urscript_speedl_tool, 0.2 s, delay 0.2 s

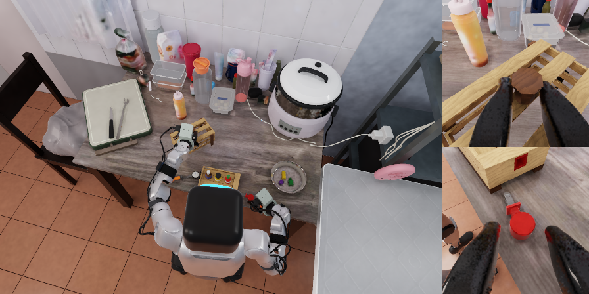R 170 1150 408, -54 58 61, 74 -2 67, 41. L -110 1007 670, 19 41 89, 98 0 -21, 24. Camera 1191, 2 86 51, 100 -2 0

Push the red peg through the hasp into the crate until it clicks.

speedl(in_tool([-0.029, 0.006, -0.008, -0.05, 0.03, 0.01]), a=5) # right
rq_move(116) # right
speedl(in_tool([0.000, 0.000, 0.000, 0.00, 0.00, 0.00]), a=5) # left
rq_move(255) # left
